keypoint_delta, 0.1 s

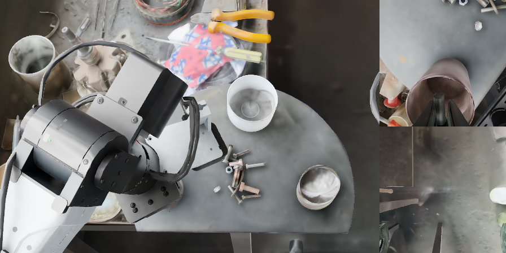R 278 599 265, 1 88 47, 100 1 -5, 98. L -116 623 216, 7 97 24, 43 19 -88, 12. Camera 905, -10 91 41, 99 11 0

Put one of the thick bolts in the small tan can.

R500500500 L503514511491502496495505488
